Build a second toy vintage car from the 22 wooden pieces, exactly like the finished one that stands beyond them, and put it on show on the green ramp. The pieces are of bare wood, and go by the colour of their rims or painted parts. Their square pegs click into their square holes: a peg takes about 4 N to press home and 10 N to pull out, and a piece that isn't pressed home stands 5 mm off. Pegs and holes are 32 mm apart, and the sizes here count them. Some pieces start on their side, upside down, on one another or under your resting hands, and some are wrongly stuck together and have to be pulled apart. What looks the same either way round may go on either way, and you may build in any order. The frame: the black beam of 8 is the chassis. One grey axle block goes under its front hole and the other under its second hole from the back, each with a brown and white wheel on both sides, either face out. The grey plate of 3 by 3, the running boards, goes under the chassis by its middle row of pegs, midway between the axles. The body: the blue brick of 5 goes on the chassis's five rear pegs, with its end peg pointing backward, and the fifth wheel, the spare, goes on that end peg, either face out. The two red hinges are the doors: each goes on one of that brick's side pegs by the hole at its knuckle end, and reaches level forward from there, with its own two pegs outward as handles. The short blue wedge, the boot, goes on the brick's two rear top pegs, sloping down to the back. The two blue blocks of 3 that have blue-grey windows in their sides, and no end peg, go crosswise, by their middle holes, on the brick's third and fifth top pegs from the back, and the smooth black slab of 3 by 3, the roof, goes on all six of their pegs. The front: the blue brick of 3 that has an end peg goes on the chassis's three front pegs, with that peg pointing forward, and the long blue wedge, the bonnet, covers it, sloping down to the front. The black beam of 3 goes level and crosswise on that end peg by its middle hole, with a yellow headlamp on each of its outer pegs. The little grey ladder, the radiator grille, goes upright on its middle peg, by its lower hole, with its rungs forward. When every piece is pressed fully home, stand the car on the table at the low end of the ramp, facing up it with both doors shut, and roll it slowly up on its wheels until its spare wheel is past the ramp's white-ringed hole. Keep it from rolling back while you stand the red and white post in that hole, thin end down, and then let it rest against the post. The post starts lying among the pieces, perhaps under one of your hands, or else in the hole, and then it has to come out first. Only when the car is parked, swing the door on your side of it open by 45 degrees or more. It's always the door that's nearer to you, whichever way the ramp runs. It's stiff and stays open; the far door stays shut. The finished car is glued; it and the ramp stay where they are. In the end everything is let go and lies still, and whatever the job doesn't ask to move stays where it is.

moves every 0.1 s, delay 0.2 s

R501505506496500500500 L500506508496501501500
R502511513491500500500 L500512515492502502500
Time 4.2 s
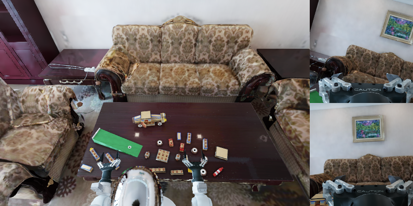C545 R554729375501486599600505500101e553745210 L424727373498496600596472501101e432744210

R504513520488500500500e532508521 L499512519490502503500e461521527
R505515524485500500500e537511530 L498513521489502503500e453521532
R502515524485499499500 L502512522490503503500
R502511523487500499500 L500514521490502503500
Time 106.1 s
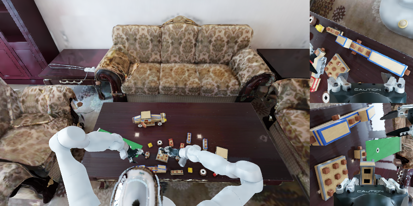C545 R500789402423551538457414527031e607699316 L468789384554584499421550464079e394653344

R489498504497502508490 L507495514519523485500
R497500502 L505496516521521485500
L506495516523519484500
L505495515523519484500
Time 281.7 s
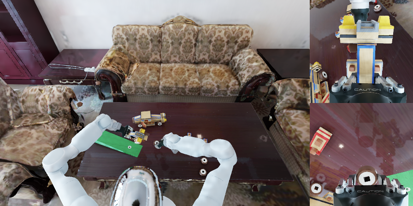C545 R494797421458578546426499433052e584689340 L458763419567574509475534409031e370692332

R471470453509516528490e524540468 L498497497481474486490
R476475457507515526490e514541473 L497497497480475485490
R478477461506513525490 L497497497480476484490
R481486476504509518490 L498496498479477483490
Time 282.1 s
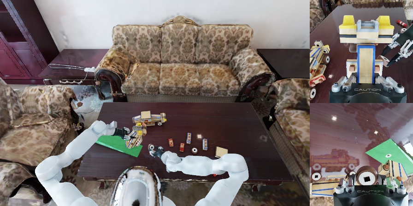C545 R483783405448551569415477453052e596701328 L457762419575563519520506402031e364697324

R484498487502506511490 L498497497478478483490e492516481
R487502501502503505490e491524495 L498497498480480483490e493514482
R490509507e493521495 L499495498481481483490
R497506508 L499496498486486488490
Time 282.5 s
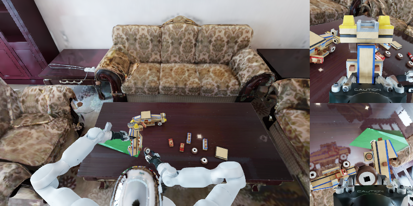C545 R476778396447534578417460461052e596713324 L455761418581552529549468419031e360702316

R499501503 L500497497491492492490
L502497498496496495490
Re501504496 L502498499
Re501504496 L502497500
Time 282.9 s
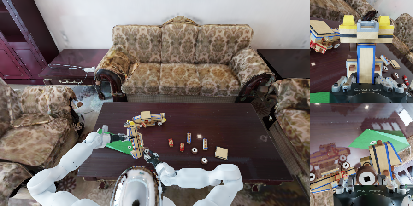C545 R474780398447534578417460461052e594718323 L454761418582545535556446437031e358705311

L502496501
L502497501
L502497500
L501498500
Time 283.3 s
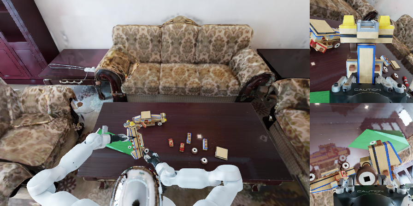C545 R474780398447534578417460461052e594718322 L454761418582545535556445438031e358705311

hold
hold
hold
R498502501
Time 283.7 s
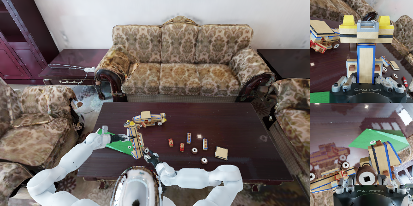C545 R474780398447533578417460461052e594719322 L455760417583544535556445438031e358705311

R496504502
R496505502
R497505501
R497506501500499500490e499510494
R497504500e500509494
R500502501
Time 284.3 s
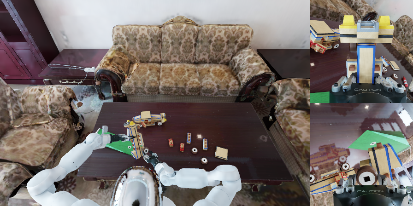C545 R473782399447533578417460461052e593720322 L455760418583544535556445438031e358705311

hold
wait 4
R500501501499501500490
R499501502
R499501502
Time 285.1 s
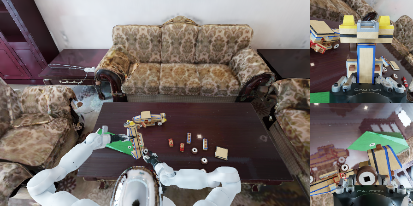C545 R472783399447534578417460461052e593722321 L455760418583544535556445438031e358705311

R499502502e499506496
R498502502e499508496
R497502501
R497502501
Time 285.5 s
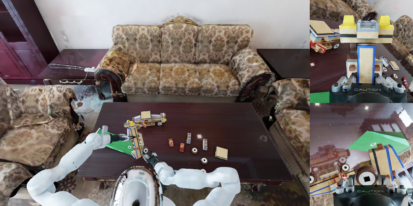C545 R472783400447534578417460461052e592723321 L455760418583544535556445438031e358705311

R499502501
hold
hold
hold
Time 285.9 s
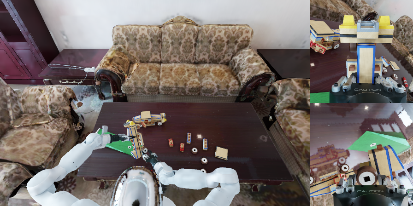C545 R471784400447534578417460461052e592724321 L455760418583544536556445438031e358705311

R499501500 L502499499
R499502501 L503498498500501499490
R498502501 L503498498
R498502501 L504498498499501499490
R499503501 L505497497
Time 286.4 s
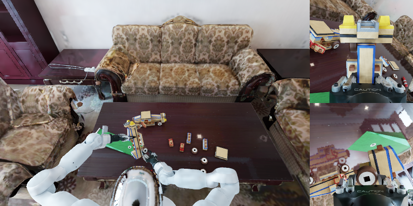C545 R471784401447534578417460461052e591724321 L455760417583544535556445438031e358705311

R499503501 L506497497500502498490e500493504
R499503502 L506496496e500492504
R498503501 L505497496
R499503500e499505497 L506498496
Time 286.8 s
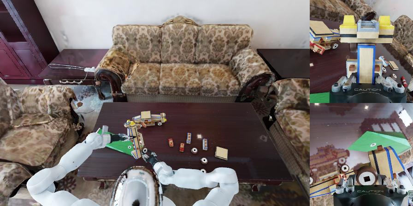C545 R471784401447534578417460461052e591725321 L455760417583544535555445437031e358703311

R500503500e500504496 L507498496
R501502499 L507497495
R501502500 L507497495
R500502500 L507497495
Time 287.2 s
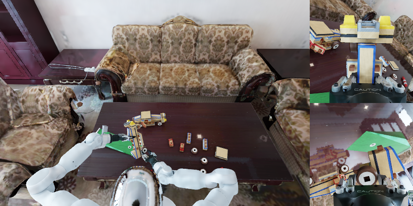C545 R470784402447534578417459461052e590726320 L455760418583544535555445437031e358702312

R500502499 L507497496
R500502499 L507497496
R500502500 L507497495
R500503500 L507497495499502498490
R500503500 L508496494499502498490
R500503500 L509496494499502497490
R500503500 L510496494499502497490
R500503500 L509496494499502498490
R500503500 L509496494499502498490e500496503
R500503500 L509496494499502498490
R500503500 L508497494499502498490
R501503500 L508497494499502498490
R501503500 L508497494499502498490
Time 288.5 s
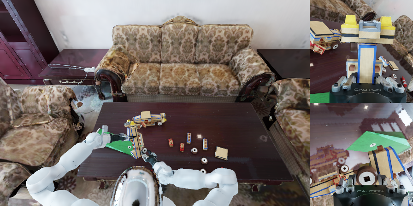C545 R470785402447534578417459461052e590726320 L455759418583544535555445437031e358701312

R501502500 L508497494499502498490
R501502500 L508497494499502498490
R501502500 L506498496
R501501500 L503499497499501499490
L503500497
R502501500 L502500498500500500490
R502500499 L501501499
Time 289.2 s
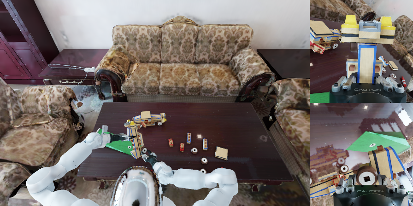C545 R470785401447533578417459461052e590726320 L455759418583543534555445437032e358701312

R502500499 L499502500500499500490
R502500499 L497503501e499493501
L498503500e499493502
L498503500
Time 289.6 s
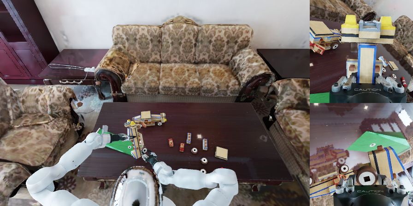C545 R470784401447534578417459461052e591726320 L455759417583543535555445437031e358701312

L497502500
L497502500
L498502501
L499502501
L499501500
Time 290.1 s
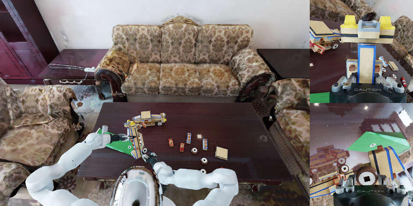C545 R470784401447534578417459461052e591726320 L455760417583543535555445438031e357700313

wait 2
R500499501 L499501501500500501490
R501499501 L498501501
L498501501
R501500500 L498502501
L497502501
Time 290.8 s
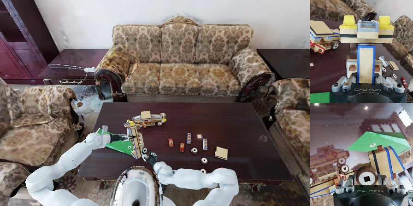C545 R470784401447534578417459461052e591726320 L455760418583544535555445438031e358700313

L498502501
L498502501
L498502501
L498502501
L498501501
L498501501
L498501501
L499501500
R500501500 L500500500
R500501500500500500514
R500500500500500500513
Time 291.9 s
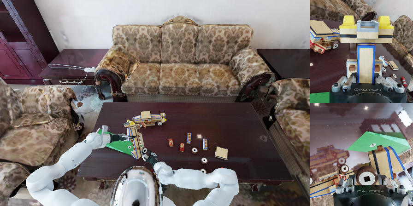C545 R470784401447534578417459461052e591726320 L455760418583544535555445437031e358700313

R500500500500500500510
L504497498
R498500499 L505497498
L504498498
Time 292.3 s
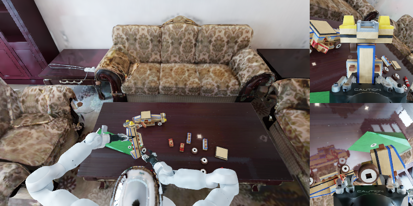C545 R471784401447534578417460462063e591725320 L453761418582545536557446438031e357699313

L503498499
R505496491 L502499499
R511492483
R520493480496501501507
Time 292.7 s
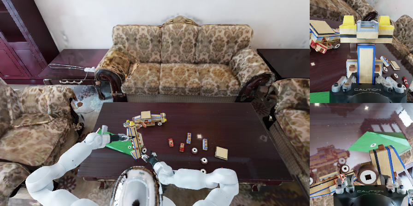C545 R471784401447534578417460462063e592725319 L454760418582544535556445438031e357699313

R526494482493503501507
R541500495485507502500e527484477 Le501494503
R551504506477509504500e528479476 Le501493504
R559502515475511504500
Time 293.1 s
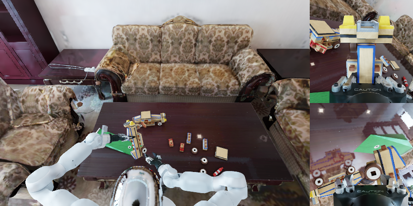C545 R481784394450541576416456469068e600720314 L454760418583544535556445438031e357699313

R560502516476512503500
R559501518477514502500
R562505518477515501500
R553502517482514501500e505493496
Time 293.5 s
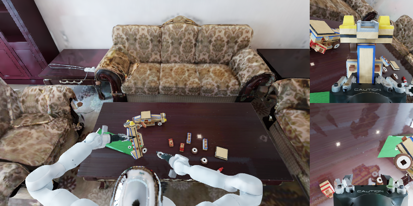C545 R505788397459567562416445504069e609711306 L454760418583544535556445438031e357698313

R547502516485512499500e502498498
R539505510486511499500
R539504512487512499500
R548505513483515498500 Le501494503
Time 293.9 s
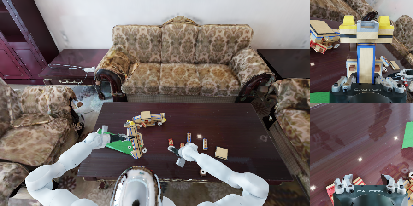C545 R526790402470582548420451534069e611707305 L454760418583544535556445438031e357698313

R559506516480519496500 Le501493504
R564505520481521494500
R564506519481521494500
R561507517482521494500e479502529
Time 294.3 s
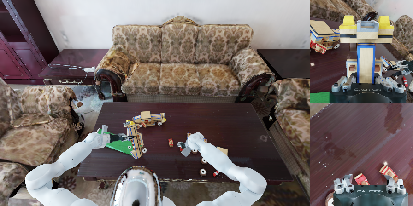C545 R547794405483594529430468564069e608706311 L454760418583544535556445438031e357696314

R560506517483521493500
R545508513487516494500
R533510511492511496500
R518515504496506498500
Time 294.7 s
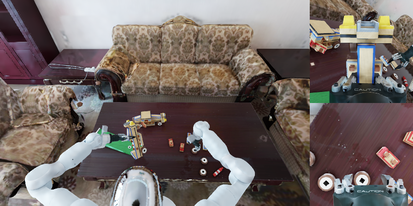C545 R570797411497600506450494586069e600707322 L454760418583544535556445438031e357696314

R508517501498502499500e494496508
R501511500e498494505
R502503501
R500498502
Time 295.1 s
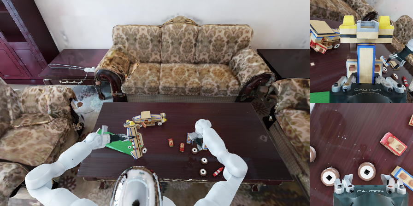C545 R576803412500600499456500590069e595706328 L454760418583544535556445438031e357696314

hold
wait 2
R499508502
R499516502501499501500
R500514500
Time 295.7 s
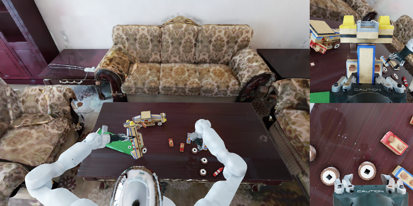C545 R576803413500600500456500590069e595706328 L454760418583544535556445438031e357696314

R502513498
R501512501
R500512499e496497505
R501510499e497495505
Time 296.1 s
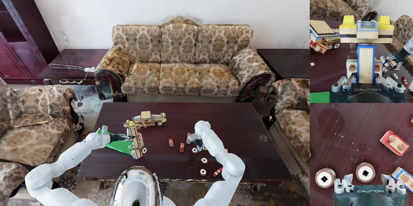C545 R576808414499600501456499590069e593707329 L454760418583544535556445438031e357696314

R503507500
R501507501
R500507500
R500509499
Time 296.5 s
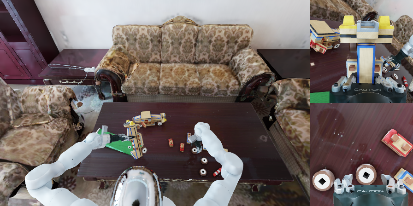C545 R576812413499600501456499590069e592707330 L454760418583544535556445438031e357696314

R501506499499499500460
R501503499499499500460
R501501499500500500460
R501500499500501500460
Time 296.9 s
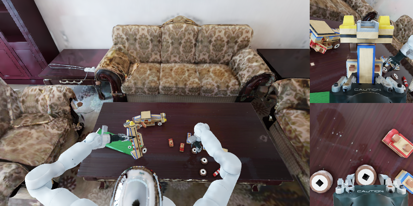C545 R576814414499600500455499589055e591708331 L454760418583544535556445438031e357696314

R501500499500500500460
R501500499500500500460
R501500500
R500500500
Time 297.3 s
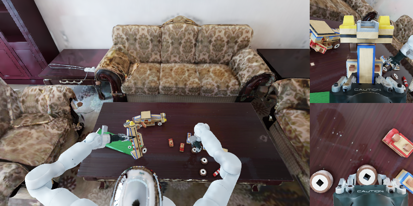C545 R576814413499600500455499589051e592708330 L454760418583544535556445438031e357696314

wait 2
R494490500501499500490
R489479501502498501490
R469468504507495505490
R452463506511493507490
R441462504512491508490
R438461504513491509490
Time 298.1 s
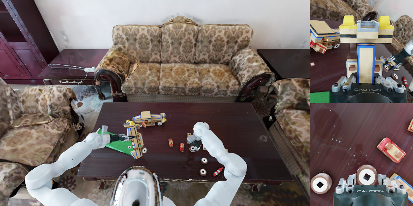C545 R569806414495600506452492588051e596705327 L454760418583544535556445438031e357696314

R441460504513491509490
R442460503512491508490
R441460503512491508490
R442460503513492508490
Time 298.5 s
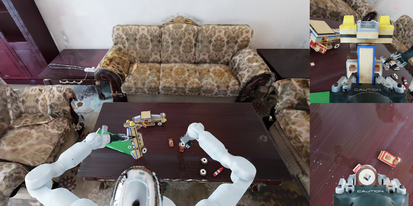C545 R545791416482596522445471578051e602702322 L454760418583544535556445438031e357696314

R443460503513492507490
R443460503513492506490
R442459503514493506490e494509503
R441460502514493506490e492512505
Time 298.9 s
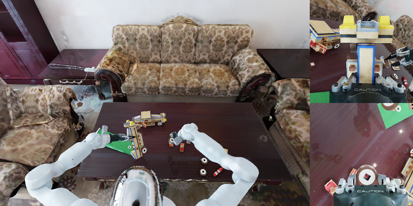C545 R522775417469588537441452565051e602702321 L454760418583544535556445438031e357696314

R440462501514493507490
R441462501514493506490
R442461501514493506490
R442460501515493506490
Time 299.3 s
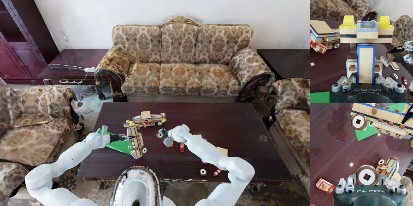C545 R499759419458576551441435548051e599704324 L454760418583544535556445438031e357696314

R447463502514494505490
R450466501512494504490e480509515
R462478504508496503490e481510513
R472491506505498503490
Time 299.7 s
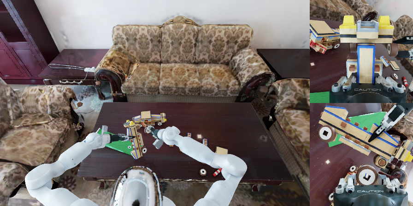C545 R477744421448561560442423528051e593706330 L454760418583544535556445438031e357696314

R484503510
R489509511
R495507507
R498502502
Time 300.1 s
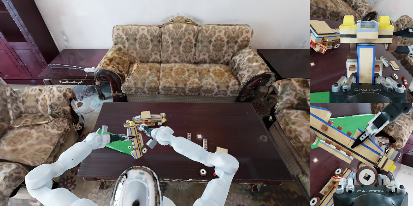C545 R466740423445555563444420521051e587709334 L454760418583544535556445438031e357696314

hold
hold
R498501502500499500490
R496503504500498501490
R497503504
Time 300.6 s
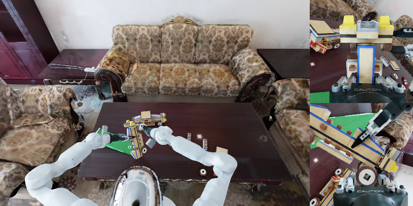C545 R465742424445555563444420521051e585710335 L454760418583544535556445438031e357696314

R498504501
R496504500
R497503500
hold
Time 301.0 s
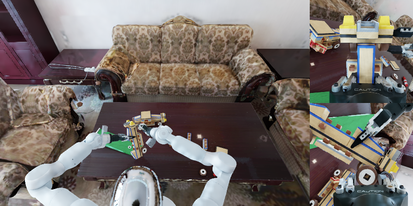C545 R464743425443554562445419520051e585710335 L454760418583544535556445438031e357696314

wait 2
R500501500
R500502500499501500490
R499502501
R498502501
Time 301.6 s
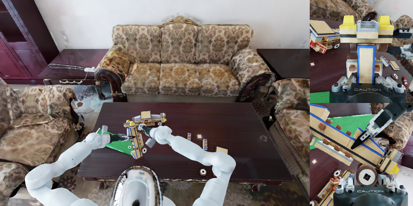C545 R464743426443554562445419520051e584711335 L454760418583544535556445438031e357696314

R499502501
R499502502
R498503502
R498503502
